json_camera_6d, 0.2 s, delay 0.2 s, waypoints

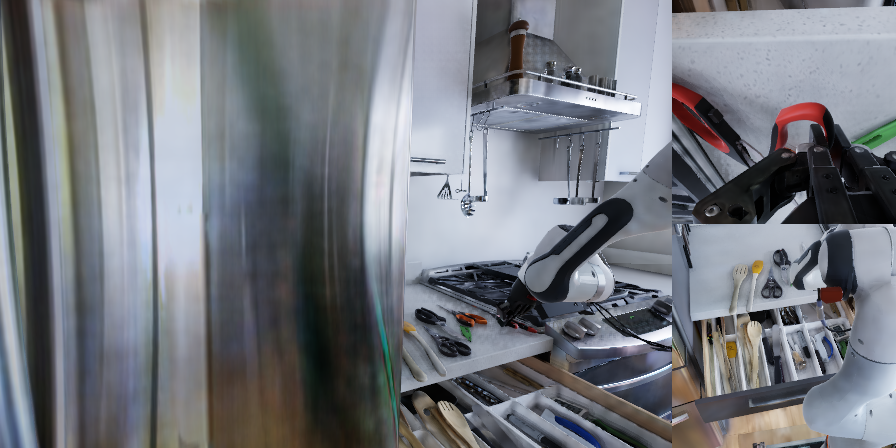R 494 287 953, -18 80 58, -94 4 -34, 9. Camera 427, 2 -99 -10
{"arm": {"position": [0.494, 0.287, 0.953], "rotation": [0.299, 0.604, -0.739, -0.938, 0.042, -0.345], "gripper": 0.009}}

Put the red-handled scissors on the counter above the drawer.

{"arm": {"position": [0.510, 0.297, 0.970], "rotation": [0.302, 0.596, -0.744, -0.936, 0.036, -0.351], "gripper": 0.000}}
